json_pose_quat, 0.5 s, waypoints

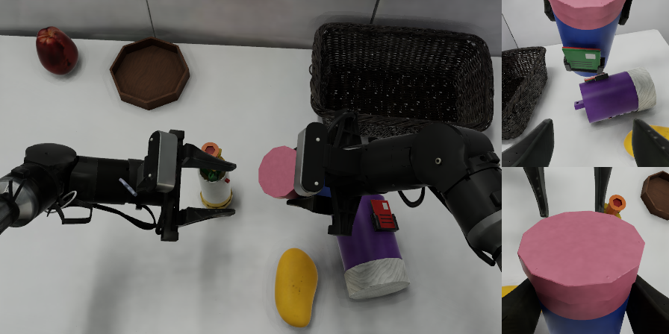R 316 -54 264, 17 63 -76, 97 0 22, 58. L 316 40 208, 10 -94 -31, -98 -5 -17, 54. Camera 16 -16 951, 41 3 -91, 7 -100 0
{"right": {"position": [0.316, -0.054, 0.264], "rotation": [0.160, -0.636, -0.689, -0.310], "gripper": 0.058}, "left": {"position": [0.316, 0.040, 0.208], "rotation": [0.351, 0.551, -0.593, 0.470], "gripper": 0.054}}

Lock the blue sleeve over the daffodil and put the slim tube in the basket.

{"right": {"position": [0.316, -0.055, 0.264], "rotation": [0.159, -0.636, -0.689, -0.310], "gripper": 0.047}, "left": {"position": [0.275, 0.104, 0.147], "rotation": [0.343, 0.619, -0.528, 0.470], "gripper": 0.065}}
